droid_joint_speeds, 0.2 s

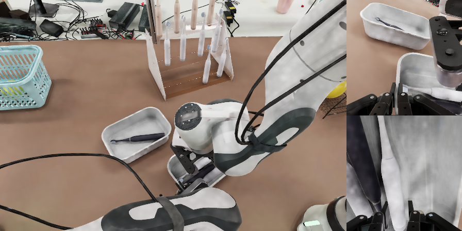R joints 50 15 7 -144 -36 144 -30, 253 -220 26, 18 -31 -93, 87 50 0, 32. L joints -115 62 28 -74 22 103 -148, 130 -98 62, 74 33 -59, 57 -78 26, 8. Camera -111 -69 769, 59 -1 -80, -2 -100 0

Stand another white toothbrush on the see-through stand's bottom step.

[0.00, 0.01, 0.00, 0.01, 0.00, 0.00, 0.00, 0.68, -0.01, -0.01, 0.00, -0.02, 0.00, 0.01, 0.00, 1.00]
